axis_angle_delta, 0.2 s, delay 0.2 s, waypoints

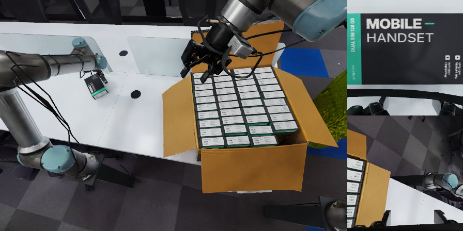R 277 63 505, -28 50 -82, -32 76 57, 71. L 612 759 37, 1 0 -100, 72 70 0, 72. Camera -62 20 879, 46 18 -87, 19 -98 -10

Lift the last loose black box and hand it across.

right position: 0.0 0.1 0.0; rotation: 0.84 0.32 0.43 0.2; gripper: 7.1
left position: -1.9 1.7 -1.5; rotation: -0.57 0.45 0.69 0.3
